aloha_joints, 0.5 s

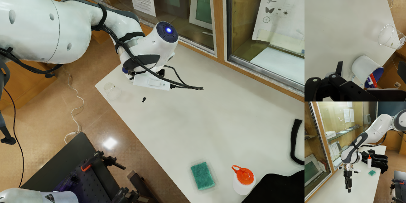R joints -14 38 20 -107 32 128 -63, 573 174 156, -20 58 -79, -61 55 57, 88. Camera 388 -391 714, 18 61 -78, 70 -63 -33
[-0.240, 0.669, 0.351, -1.871, 0.554, 2.241, -1.100, 1.00]

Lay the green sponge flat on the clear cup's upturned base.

[-0.104, 0.442, 0.043, -2.160, 0.522, 2.369, -0.204, 1.00]
